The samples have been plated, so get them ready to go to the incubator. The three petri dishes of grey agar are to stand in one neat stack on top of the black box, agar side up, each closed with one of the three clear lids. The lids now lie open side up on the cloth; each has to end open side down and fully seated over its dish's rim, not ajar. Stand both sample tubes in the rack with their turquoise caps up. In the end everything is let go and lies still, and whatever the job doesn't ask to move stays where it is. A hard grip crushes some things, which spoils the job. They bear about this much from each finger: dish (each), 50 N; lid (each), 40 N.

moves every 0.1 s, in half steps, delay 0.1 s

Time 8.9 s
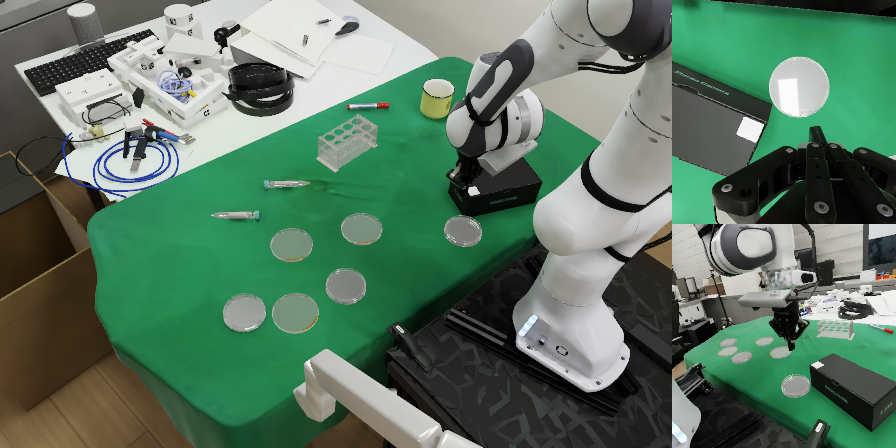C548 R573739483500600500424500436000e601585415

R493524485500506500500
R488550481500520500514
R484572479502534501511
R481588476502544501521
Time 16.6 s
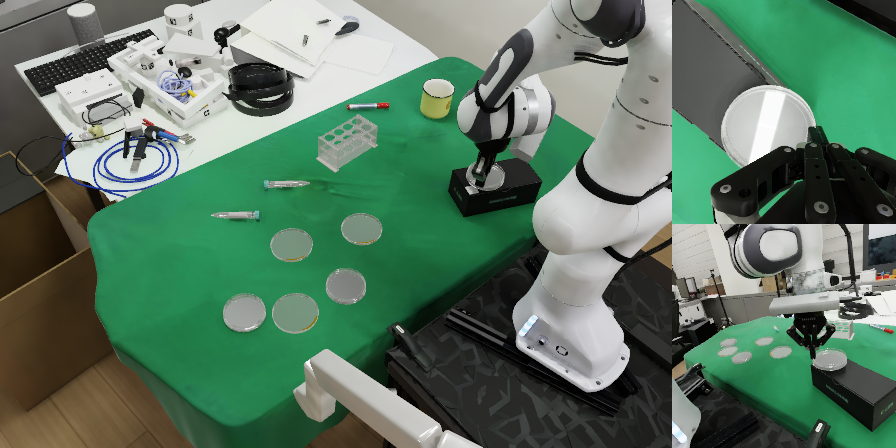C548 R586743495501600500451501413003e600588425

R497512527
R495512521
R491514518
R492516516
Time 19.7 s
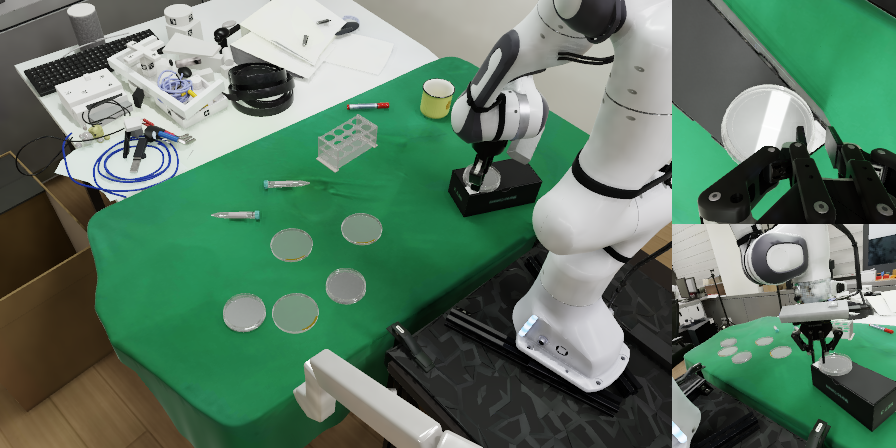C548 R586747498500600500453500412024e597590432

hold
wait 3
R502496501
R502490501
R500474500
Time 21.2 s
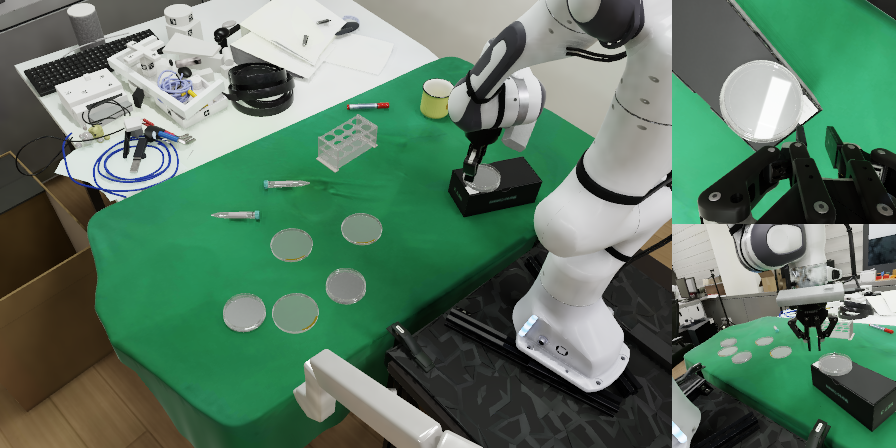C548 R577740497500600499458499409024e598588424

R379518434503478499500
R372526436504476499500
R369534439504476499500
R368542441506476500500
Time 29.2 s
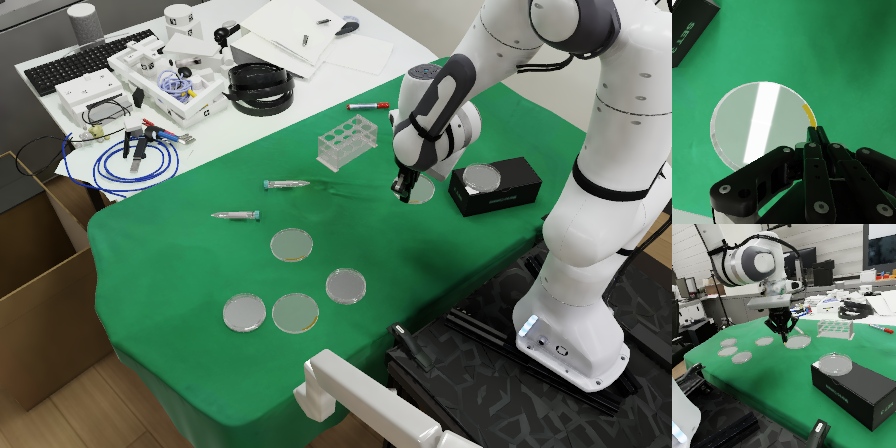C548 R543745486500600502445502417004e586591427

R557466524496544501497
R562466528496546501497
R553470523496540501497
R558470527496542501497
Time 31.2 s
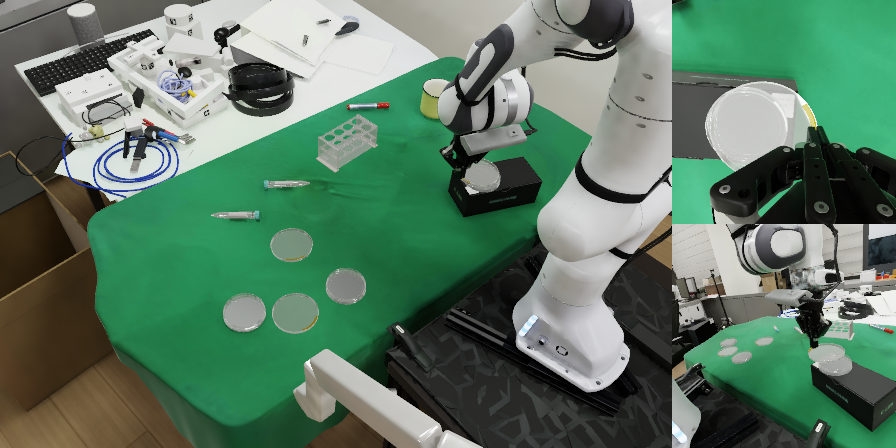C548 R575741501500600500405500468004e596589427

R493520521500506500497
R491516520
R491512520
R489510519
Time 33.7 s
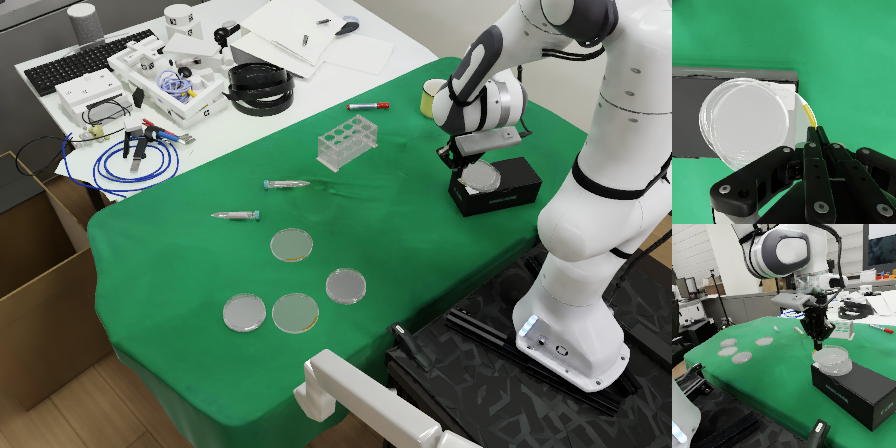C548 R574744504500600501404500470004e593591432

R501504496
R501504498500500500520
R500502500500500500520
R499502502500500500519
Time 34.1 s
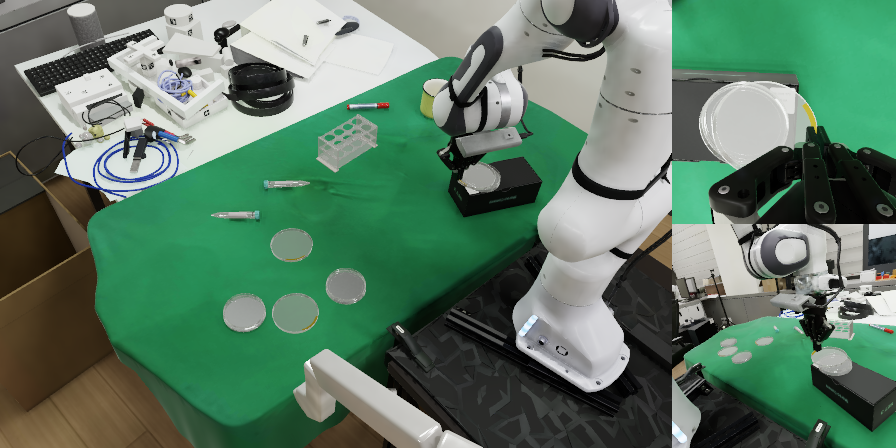C548 R574744503500600500405500470010e593591431

R499502502500500500509
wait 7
R499494502
R499488502
R499472502
R499458502
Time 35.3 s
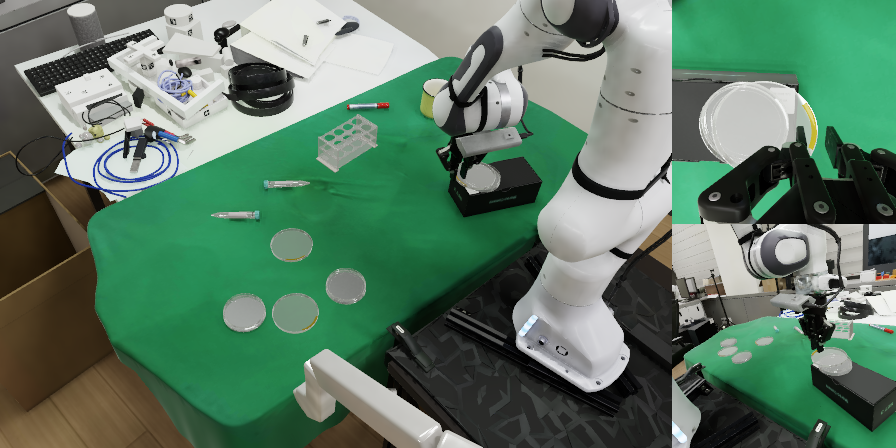C548 R574744503500600500405500470024e593590431

R496456499503500484500
R494460494506500470500
R488468492511502457500
R486478491513504450500
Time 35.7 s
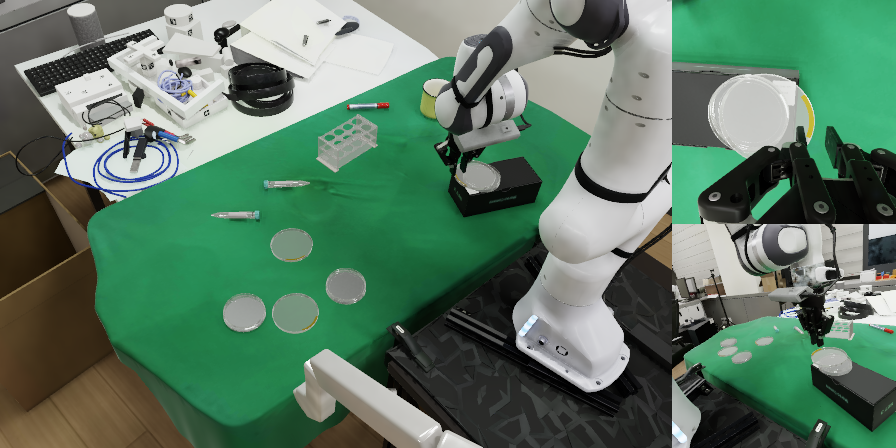C548 R573739503510599503406510468024e594589427

R489486496517506447500
R492490504519506445500
R494494511522506444507
R496498518522506442507
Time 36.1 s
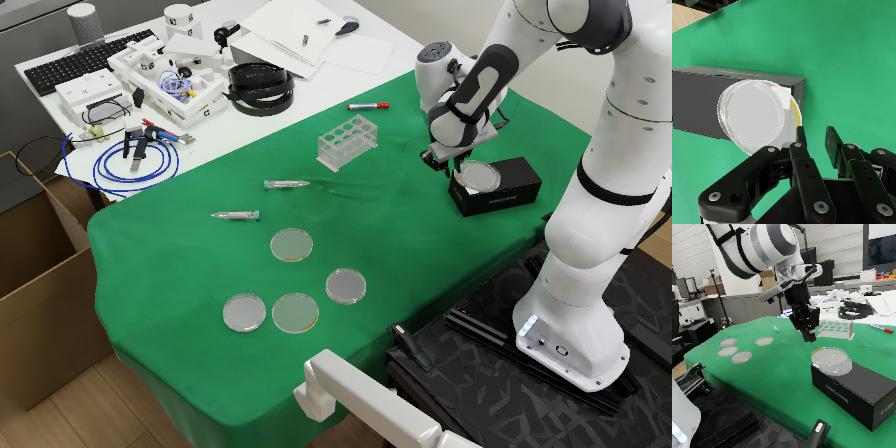C548 R570737499531595509410532469025e591589426

R493504521522506442508
R490508522523504440500
R489512526525504441506
R488512528526502439500
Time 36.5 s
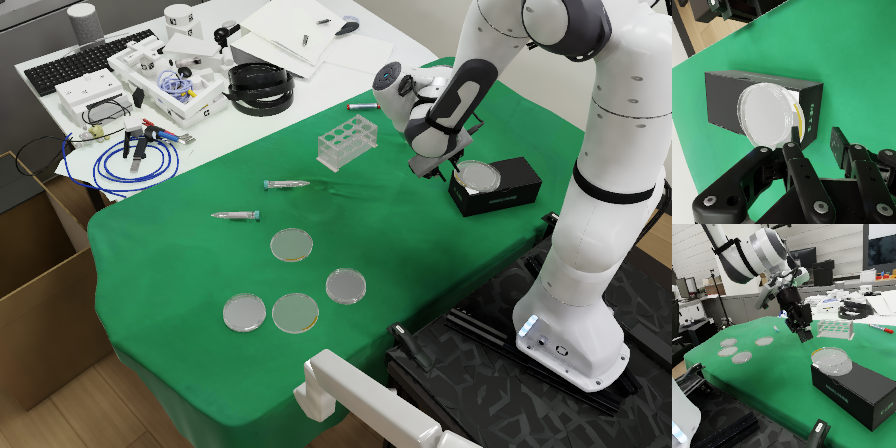C548 R568737497557581515424559474034e579594428

R490514528528500440508
R489516530528500440500
R491518533529500440506
R494518534529498442500
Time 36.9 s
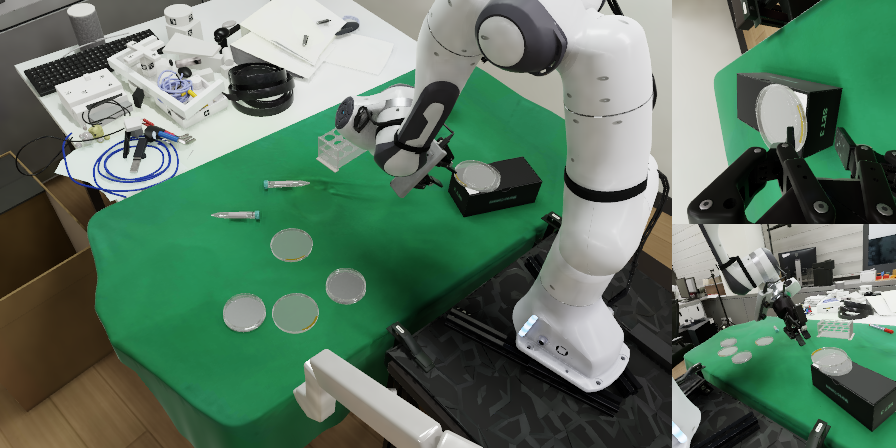C548 R567739497577561520443579479043e565602431

R497518537529498442500
R502516537529496440500
R506514538529496440500
R508512539529494440500
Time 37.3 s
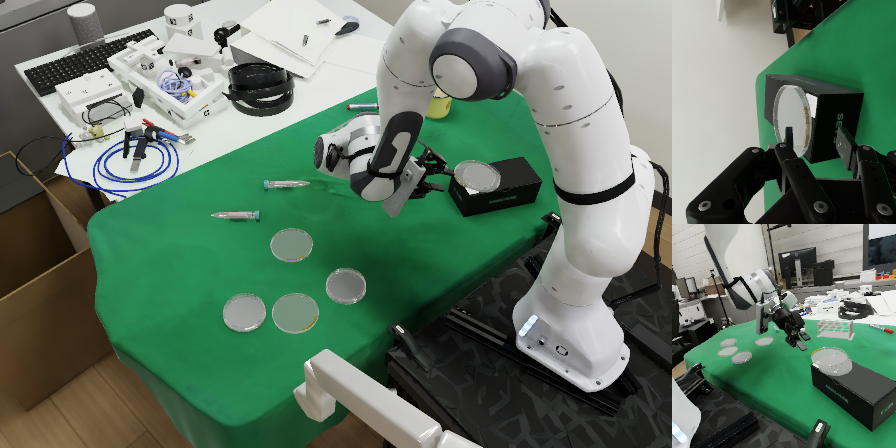C548 R568742497590537524466593485045e551616433

R508510539529494442500
R509506541531494443500
R511504542526492456500
R511502542521492469500
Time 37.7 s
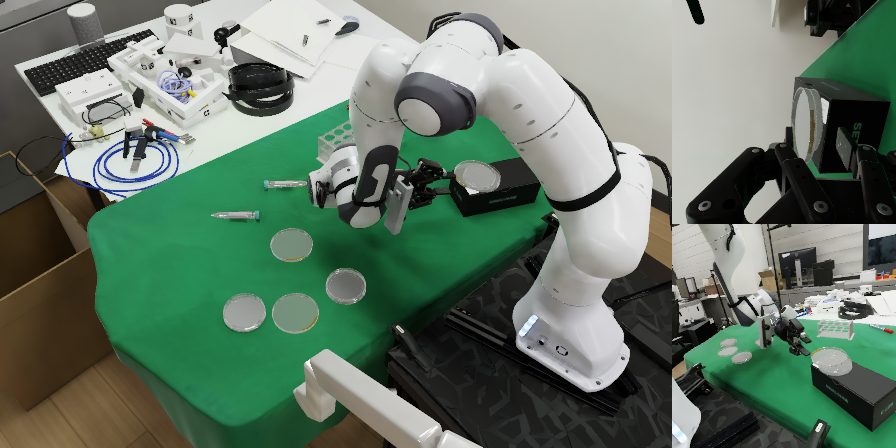C548 R571744498596514526488599491045e541629434

R510498537519492481500
R511490536517494487500
R504486531516494491500
R505486529513492492500
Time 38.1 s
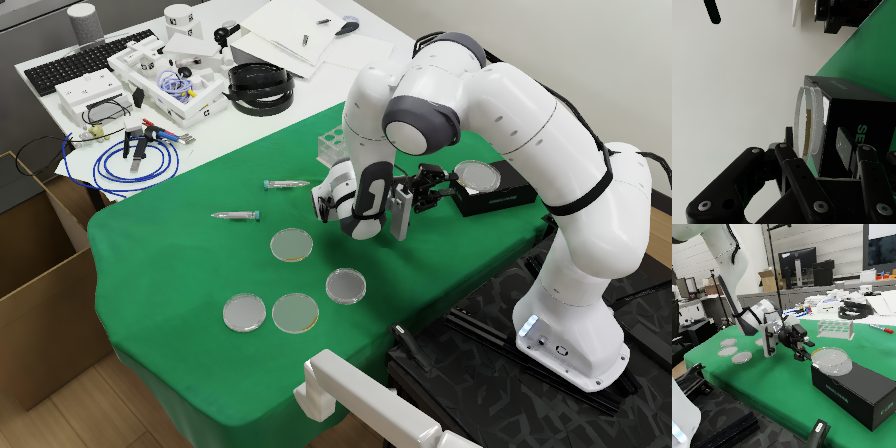C548 R574746500596504526497600494045e538637435

R505488527513492494500
R508490526513492494500
R506490525512492496500
R505492523512492496500
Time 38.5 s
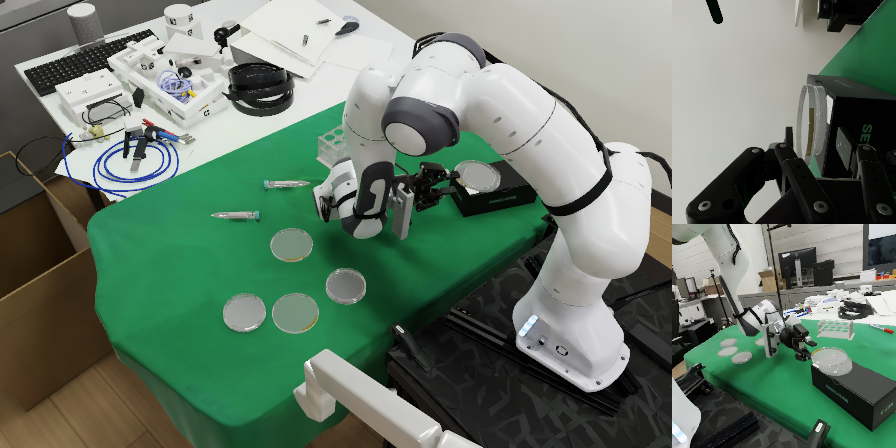C548 R574746501596503526498600495045e537637435

R501492522512492496500
R502492520512492496500
R502492520512492496500
R502492520512492496500
R501494515510494497500
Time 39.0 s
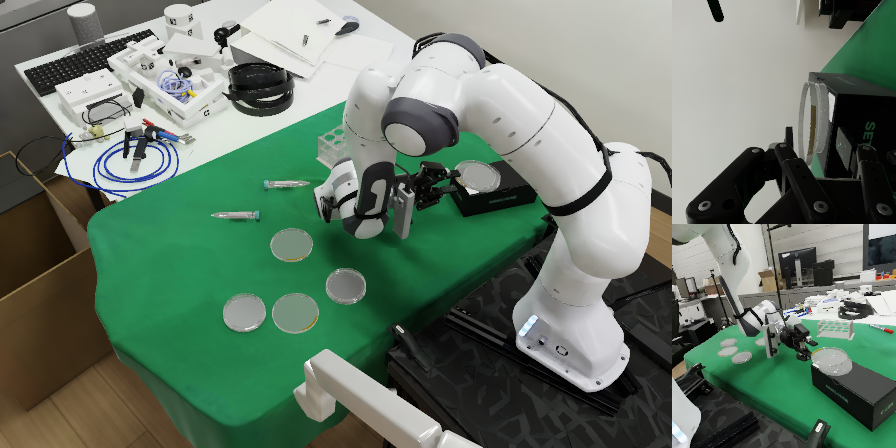C548 R575745502596502528499600498045e537638435

R501496509505498498500
R501498504
hold
hold
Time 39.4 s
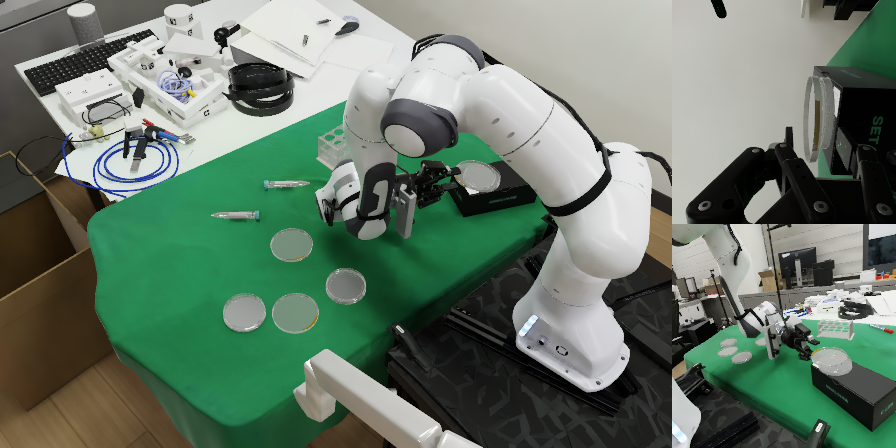C548 R575744504596500530500600500045e537638435

hold
R496502499
hold
hold
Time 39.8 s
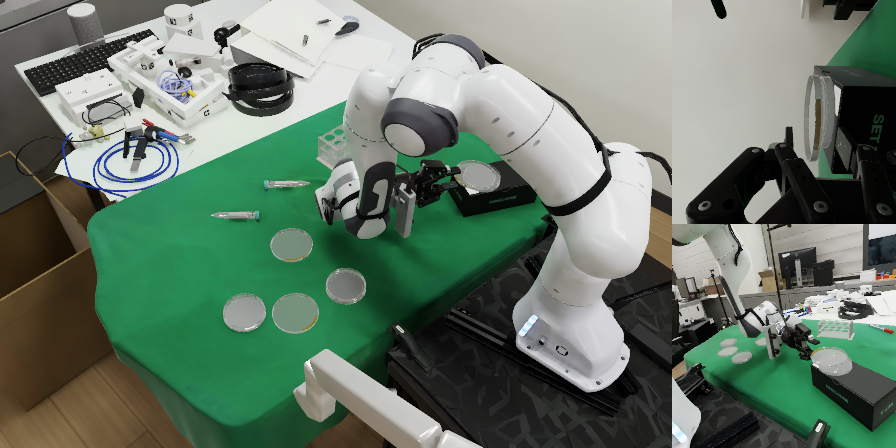C548 R575744504596500529500600500045e537638436

hold
hold
hold
R500500500500500500460
R500500500500500500460
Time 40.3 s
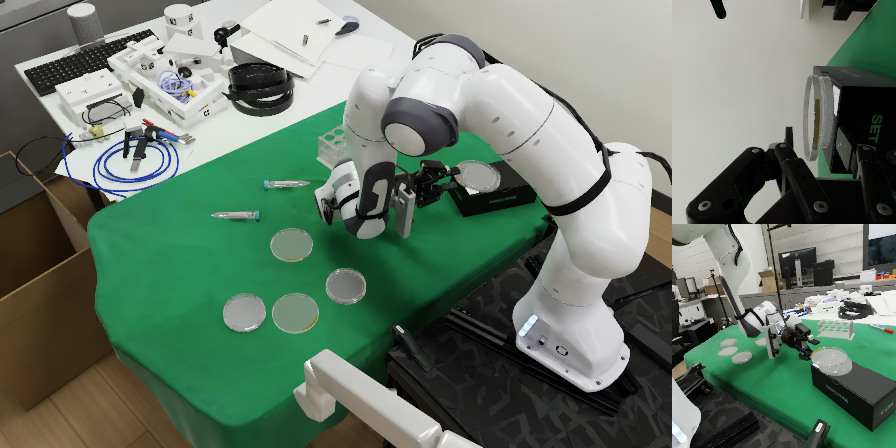C548 R575745504596500529500600500043e538638436

R500500500500500500460
R500500500500500500469
R500500500500500500479
R500500500500500500488
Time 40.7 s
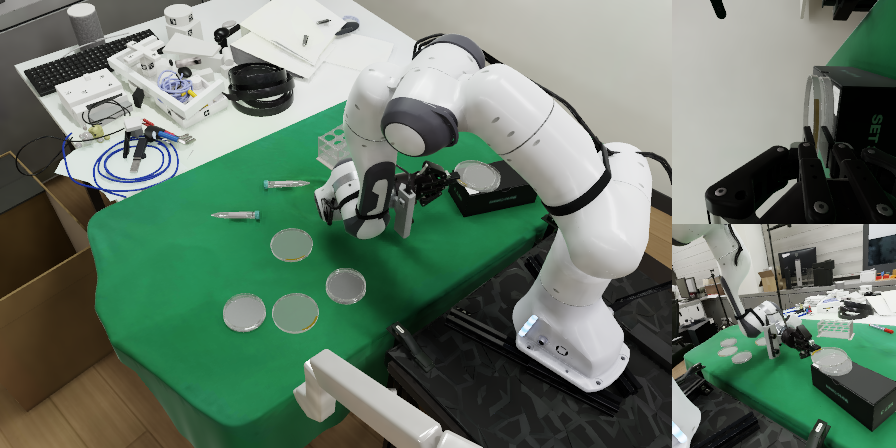C548 R575745504596500529500600500010e538638436

R500500500500500500493
R500500500500500500493
R500500500500500500493
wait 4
R500490500
R500482500
R500454500
R500430500
R500414500486498497493
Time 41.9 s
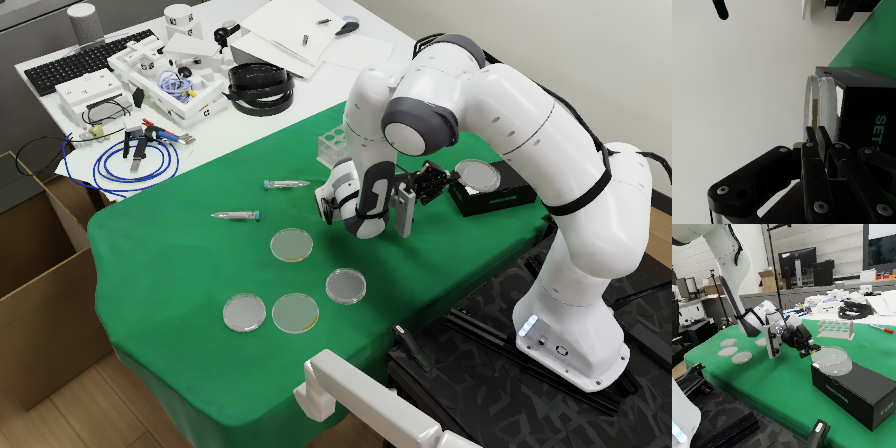C548 R575742504596499529501600501008e538636436

R503408499472498494493
R506422494441498486493
R507440492416498479493
R510462491392498470493
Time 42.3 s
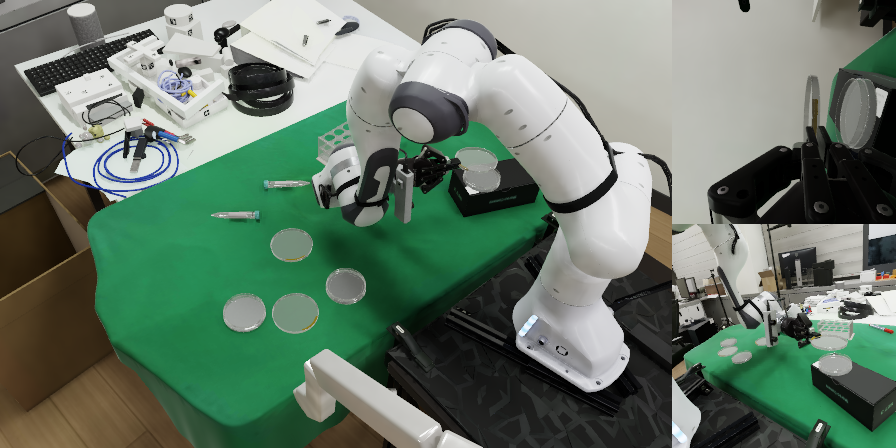C548 R574733505596498529506599485008e541631435

R512478491377500465493
R511486493367500462493
R510490495363500460493
R508490494363500462493
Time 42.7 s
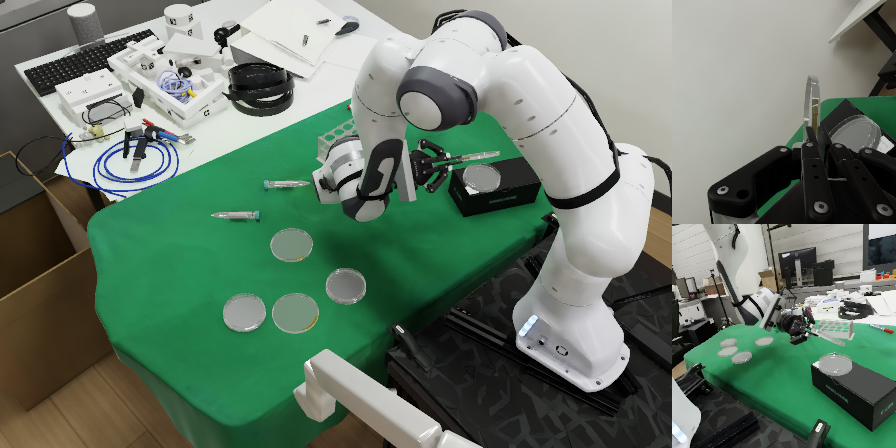C548 R574730504596498529522570432008e544627437

R506488496363500462493
R503486497363500462493
R503486497363500460493
R503486499363500460493
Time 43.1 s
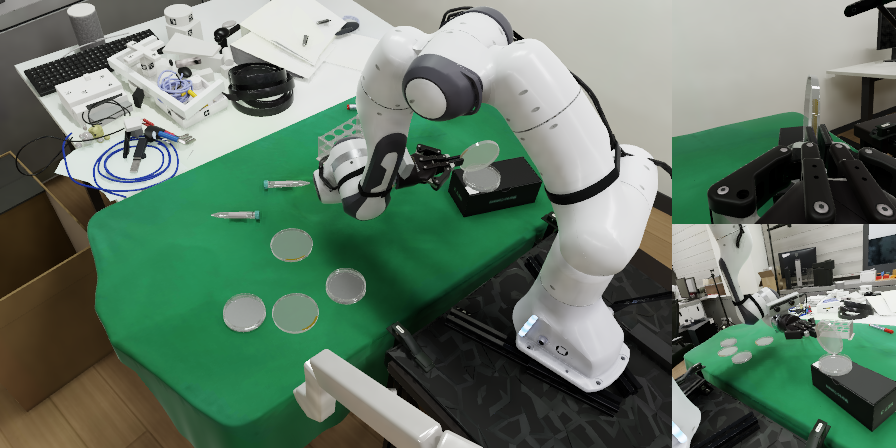C548 R575730504596499529529495404008e547627441

R503488499363500460493
R500490500363500460493
R500490500363500462493
R500490500363500462493
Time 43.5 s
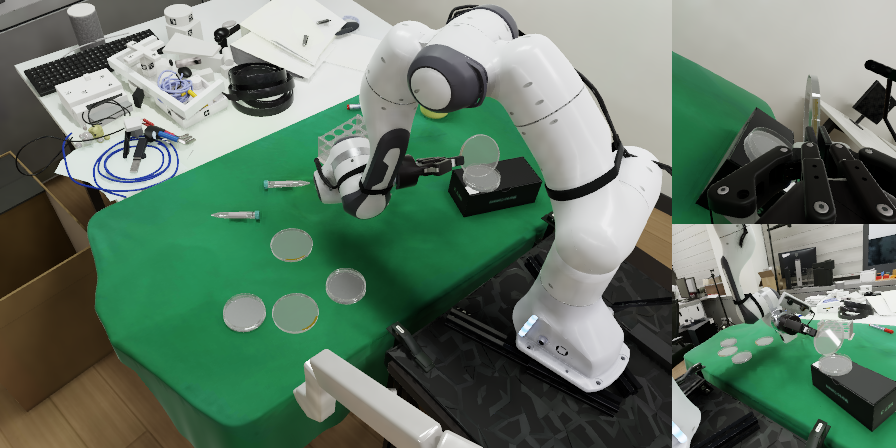C548 R575730504596499529521437426008e549626444

R499490502363500460493
R501490503384498468493
R502490501406498473493
R502490501440498483493
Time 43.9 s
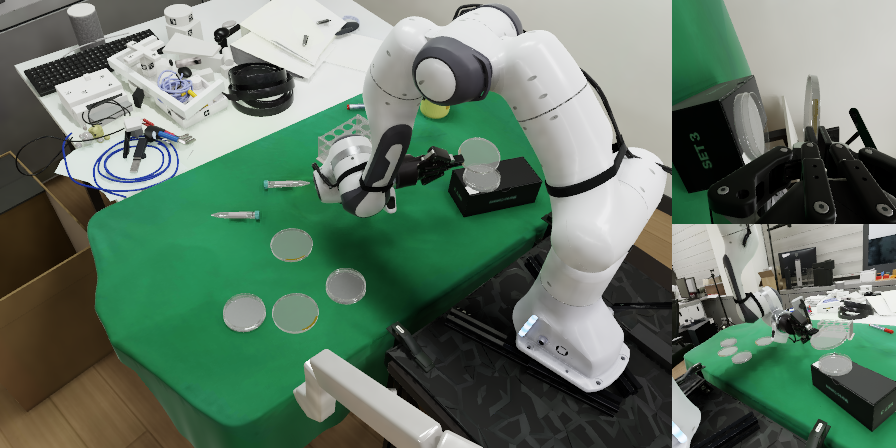C548 R575730504596499529506402479008e551626447

R500490500465498490493
R500490500480498495493
R500490500488498498493
R500492500492498499493
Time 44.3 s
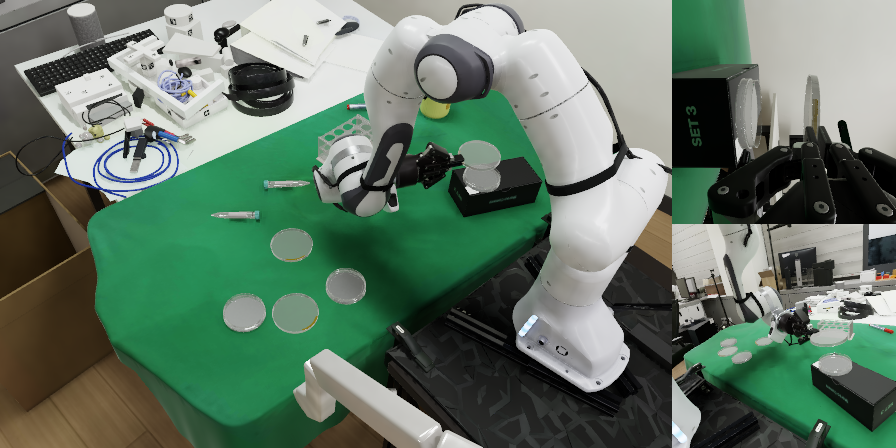C548 R575730504596499529500400497008e552626448

R502490501494498500493
R503492499
R503492499
R505494498
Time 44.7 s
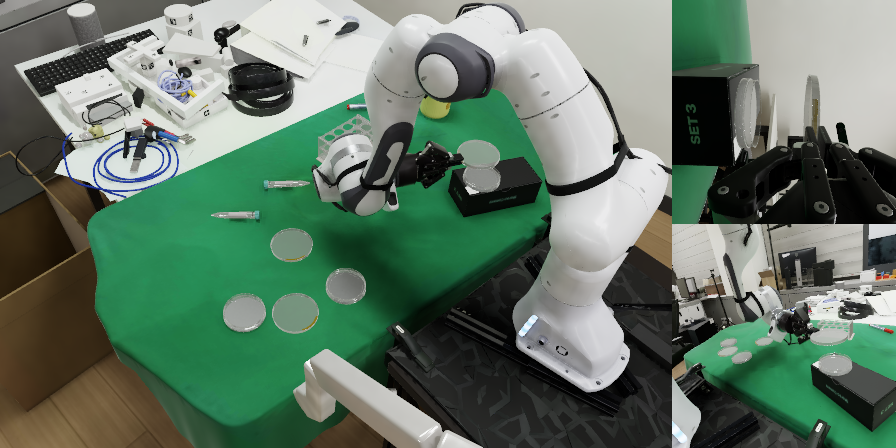C548 R574730504596500529500400500008e552626448

R506498496
R503500497
hold
hold
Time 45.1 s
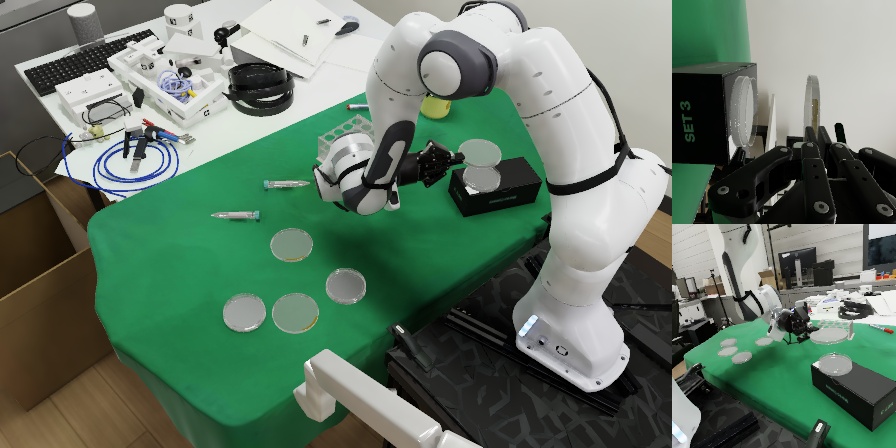C548 R575729504595500530500400501008e553625448

hold
hold
hold
hold
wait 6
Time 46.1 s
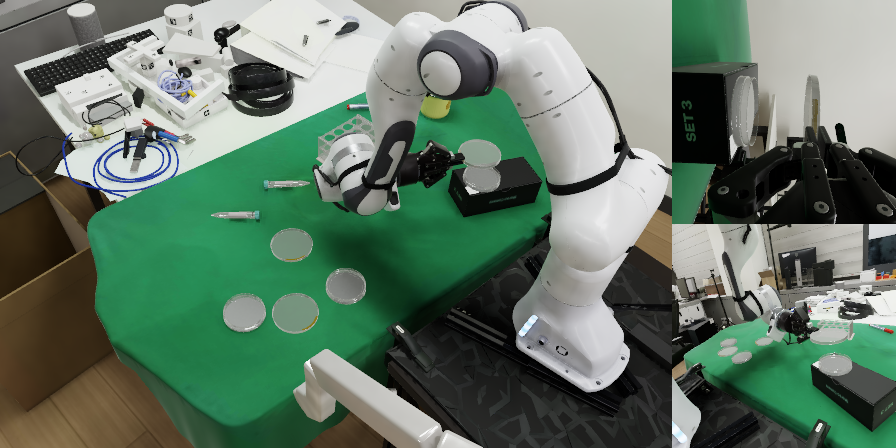C548 R575729504595500530500400501008e553625448

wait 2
R506506502501502504493
R511512504499502508493
R525524507495502521493
R536530506492502529493
R539524505493500527493
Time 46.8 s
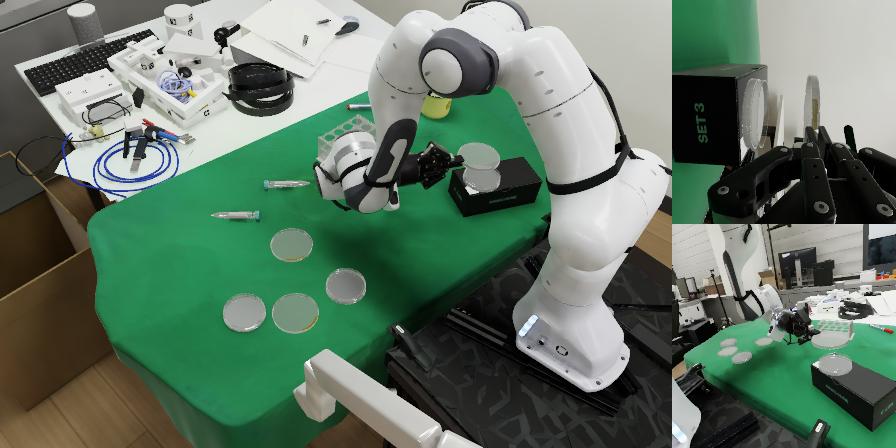C548 R575732505595507530506400502008e554624448

R535518502494500523493
R527518497495500520493
R521518495495500515493
R515516493496498511493
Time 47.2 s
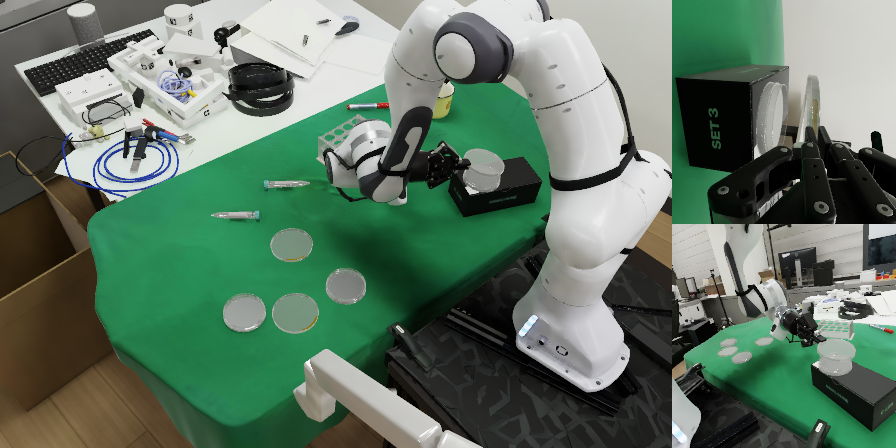C548 R580736507594519528518402506008e559619449

R511516493497498508493
R506516494
R502518494
R502514494
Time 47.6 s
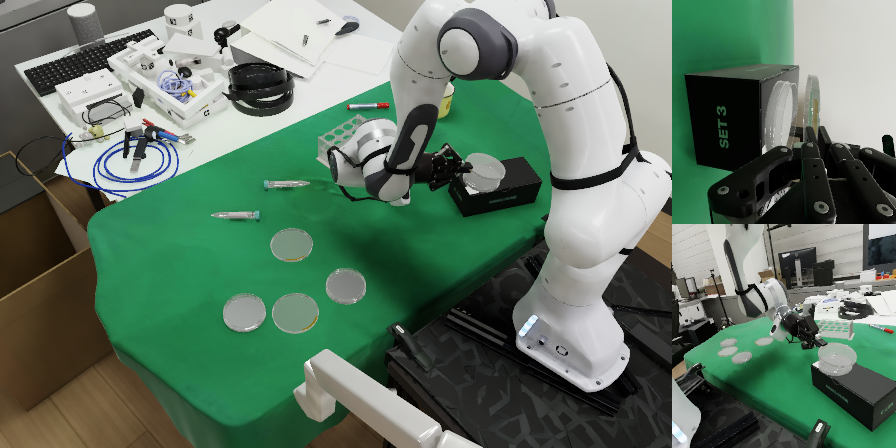C548 R581739506593523529522403507008e561618449

R501514496
R501516496
R501514496
R501514496
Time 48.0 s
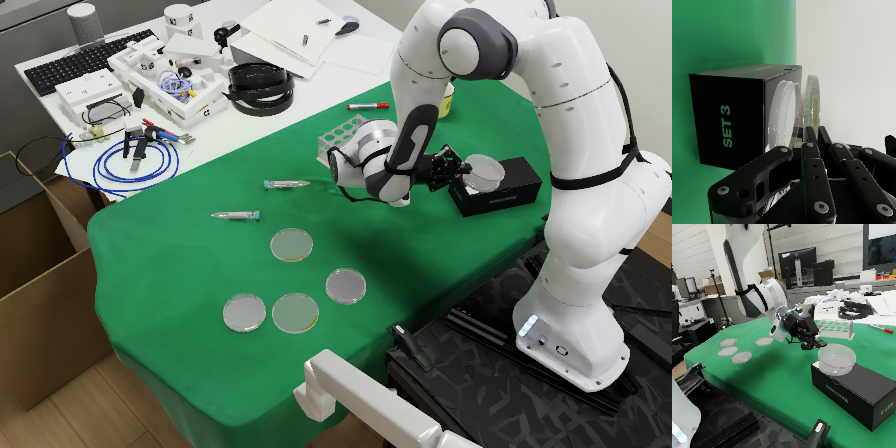C548 R581740506593524529523403507008e560618450

R501512496
R501512496
R503512497
R503512497
R503510497
R501508498
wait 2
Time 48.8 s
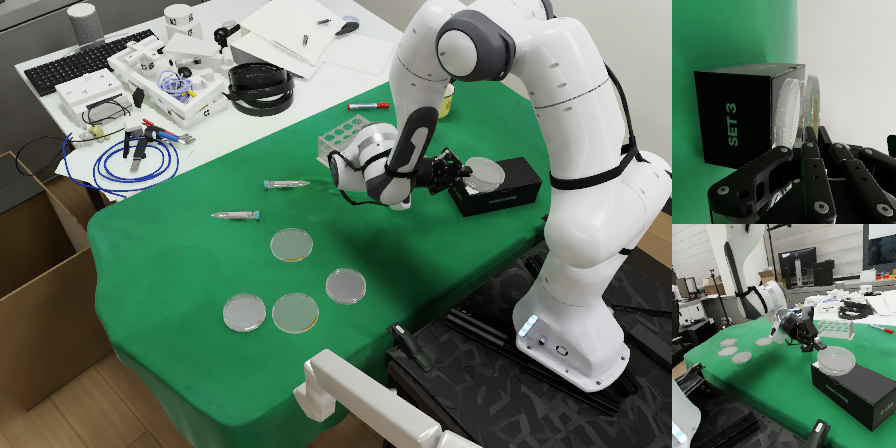C548 R582741505593523529522403507008e560619450

hold
R499498504
R499498504
hold
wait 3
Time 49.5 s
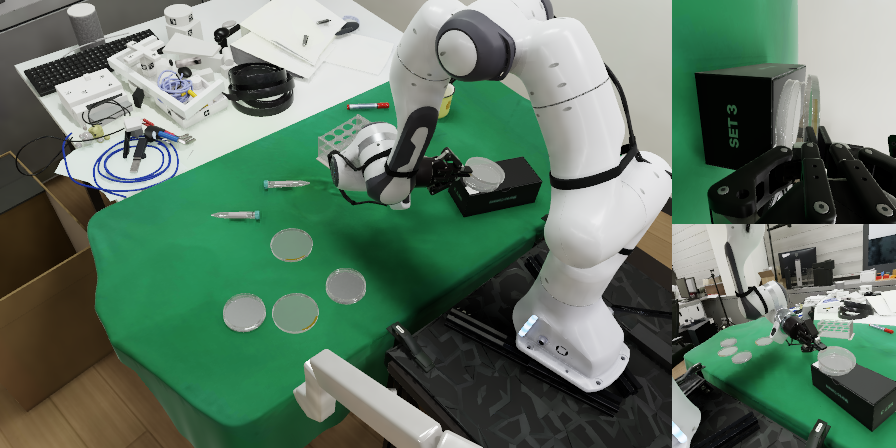C548 R582741506593524529523403507008e560619450

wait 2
R499498497
R499500497
R495500496
R491500497
R491504497502500494493
R491506497503502492493
R493508495505502487493
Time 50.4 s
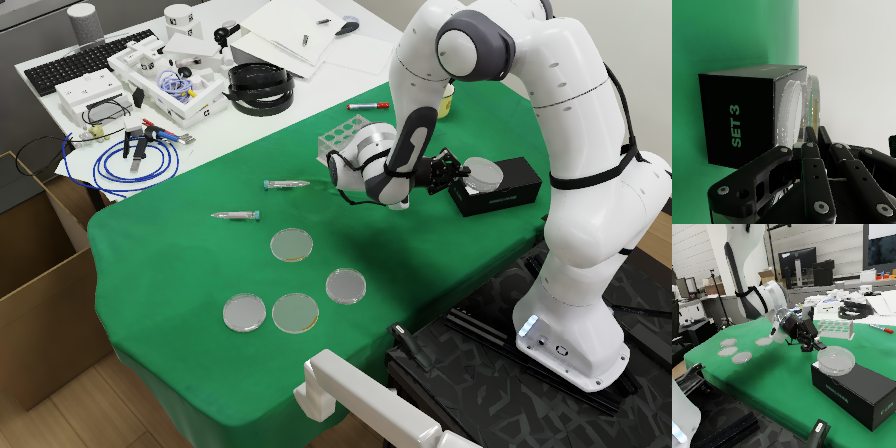C548 R581741506593524529523403507008e560620450

R493510495506502483493
R493512495507502479493
R493514495507500479493
R492512497507500481493
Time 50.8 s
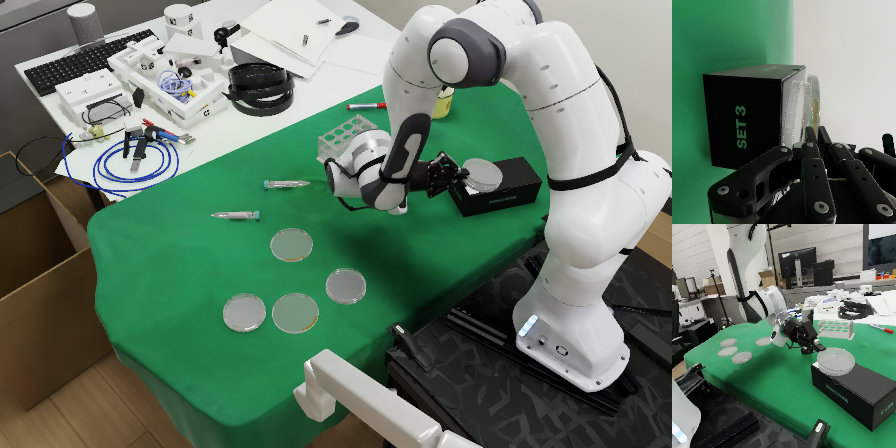C548 R580743505594517529516401506008e557624452

R494508498508502484493
R494506500506502489493
R496502501505502493493
R496500499504502495514
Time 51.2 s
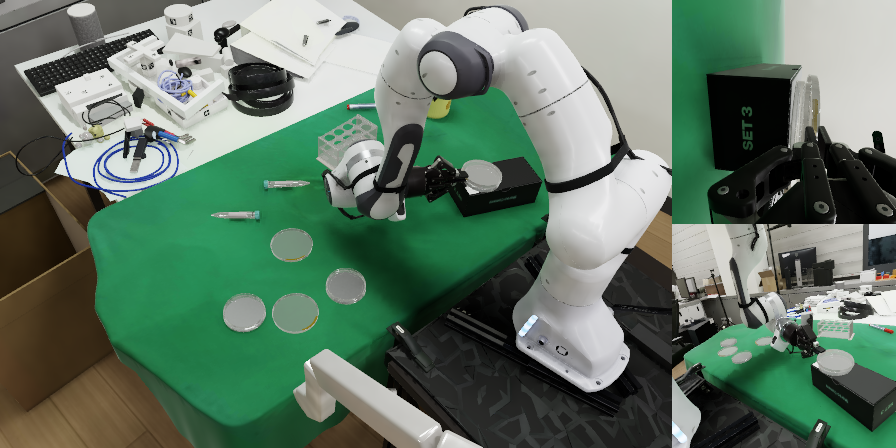C548 R580745505595512530511401505008e554629453

R496498499503502497508
R497498497503502497507
R498498495
R500496494
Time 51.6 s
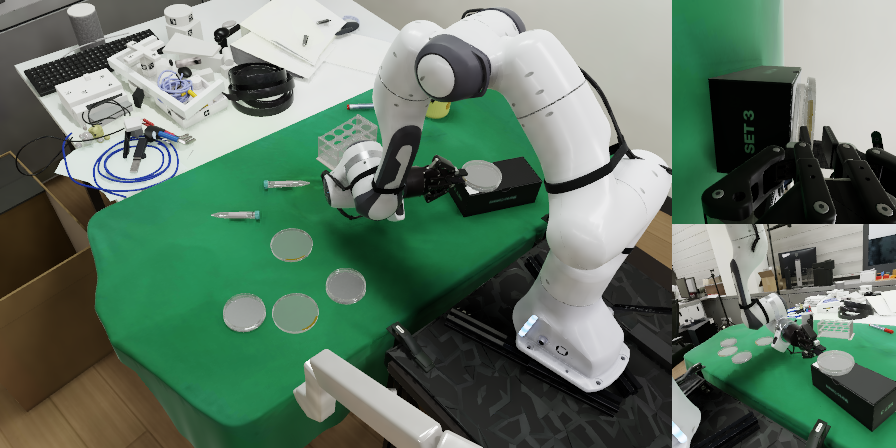C548 R579745506595511530510401504016e553630453

R503496492
R502496494
R501498496
hold
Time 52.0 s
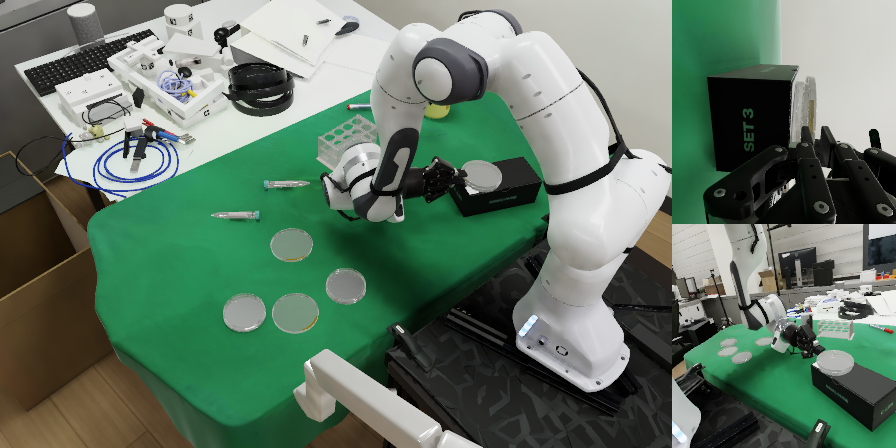C548 R579745505595509529509400503015e552631452

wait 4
R496500499
R492500497
R487500495
R472496490
R456494487
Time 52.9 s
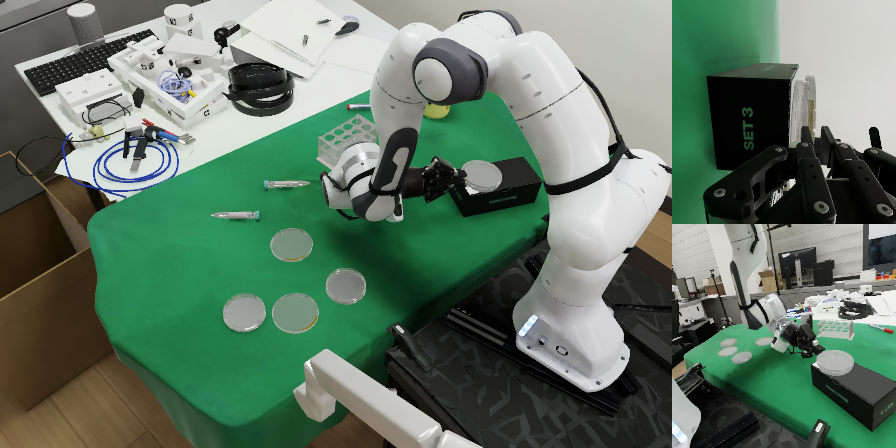C548 R578744505595510529509400503015e552631452

R450464485
R452438485
R463428489
R475424493
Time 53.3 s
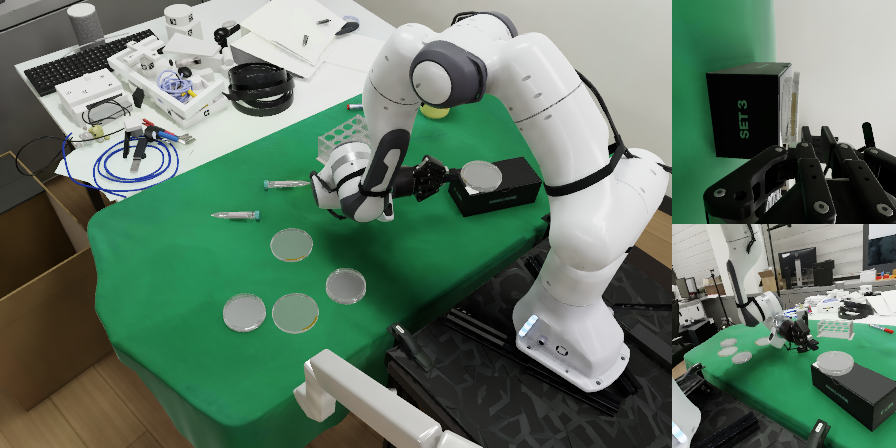C548 R571739503595508529508400500015e551629449

R486444497495498502500
R497464497493498502500
R505480493493498502500
R507490492492498499500
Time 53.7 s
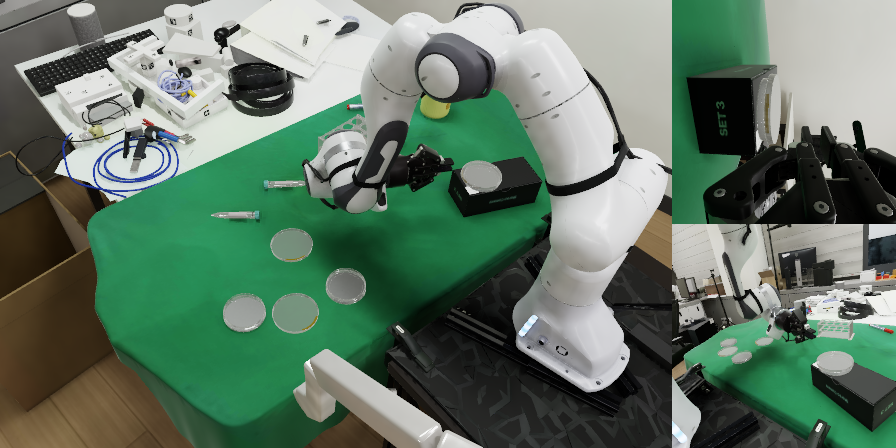C548 R569733503595509529509400500015e552626447

R507492492492498499500
R506492494494498500500
R504490495496498501500
R503492499
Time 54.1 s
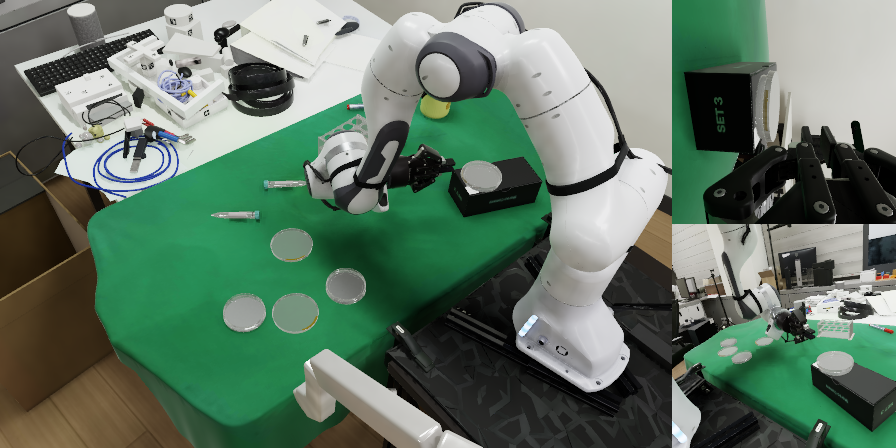C548 R570733502595508529508400502015e552625447

R502494501
hold
R501502503
R501506504
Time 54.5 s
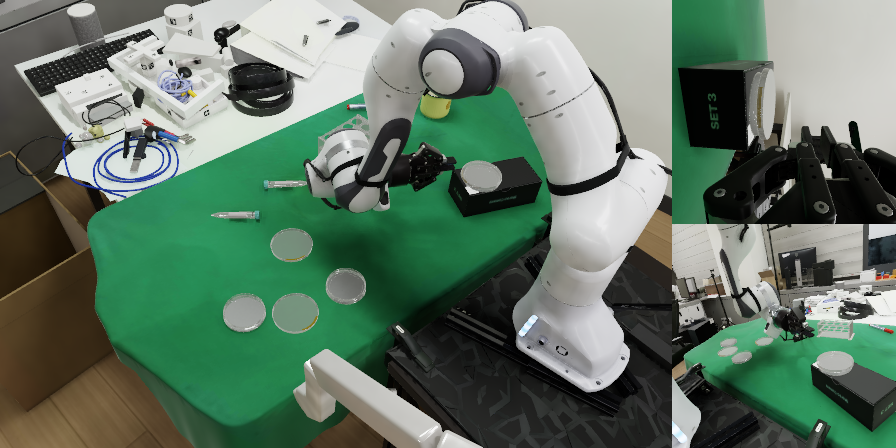C548 R570731502595509529508400502015e553623446

R501508504
R501508504
R499508504
R499506504
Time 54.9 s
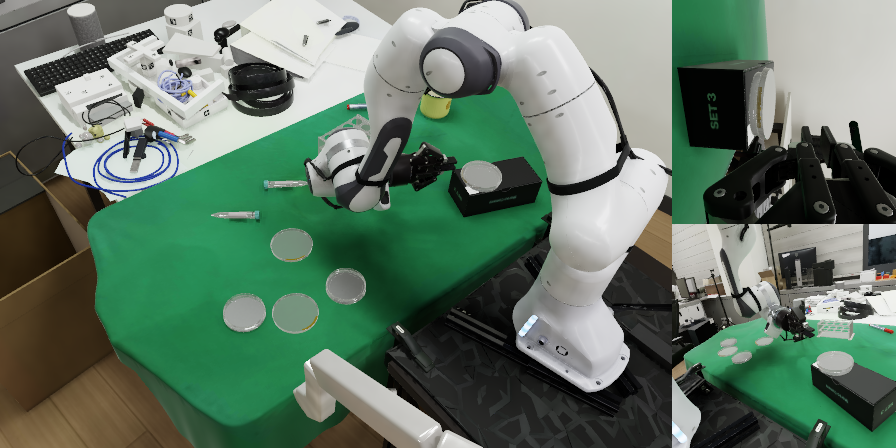C548 R570731502595509529509400503015e553623446

R497504503
R497504503
R499504502
R499502502
hold
R491504490499498502500
R482504479500498506500
R466510458499500527500
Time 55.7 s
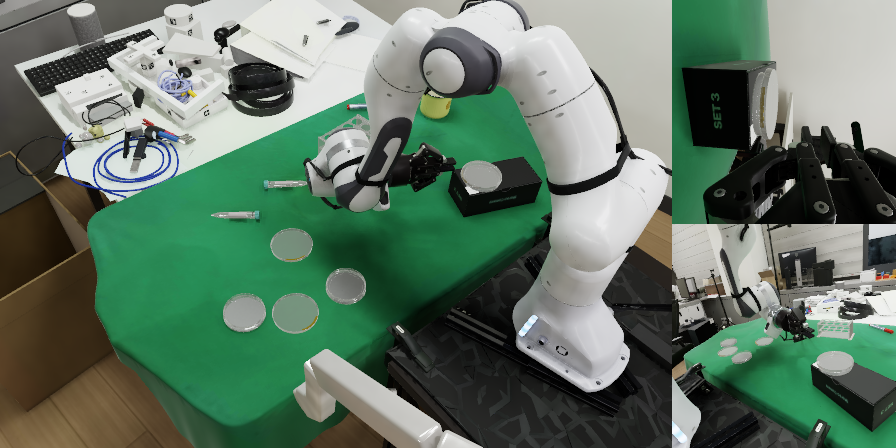C548 R569732502595510529510401503015e553623446

R455514440501504547500
R451512421500508566500
R450506413501512577500
R452502407499516580500
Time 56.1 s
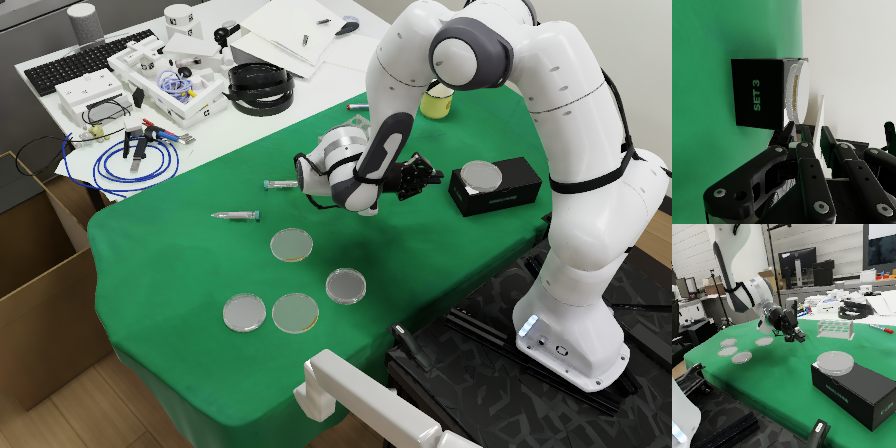C548 R559739494589536529536407506015e558615443

R454502401499518580500
R454506397499522580500
R450512394500524578500
R447516390498528578506
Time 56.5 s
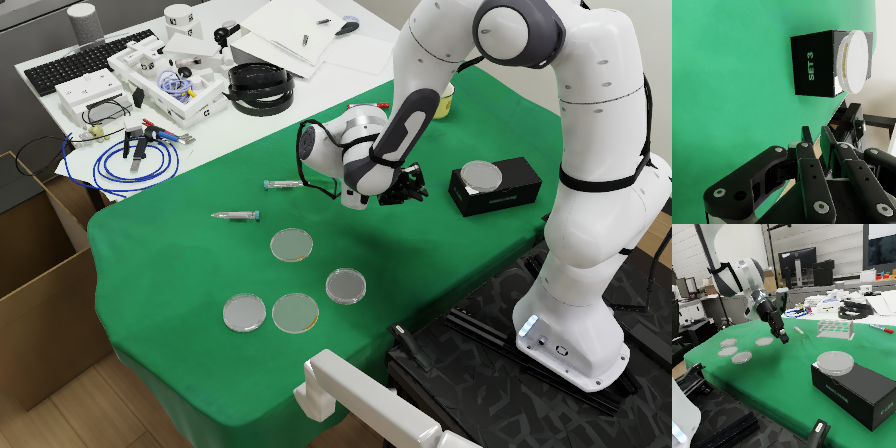C548 R550742483572566523567426505015e568603436

R444520387496530577506
R437522383495532575506
R432524381496536573500
R425526376493538569500
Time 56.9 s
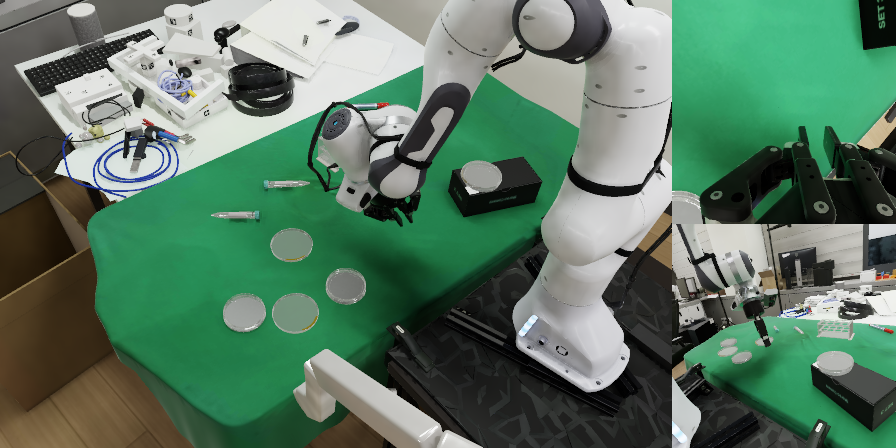C548 R537748464538592512592462496023e577594428

R419530374492542565500
R422532379492542554500
R423534386492542546500
R435532407493536532500
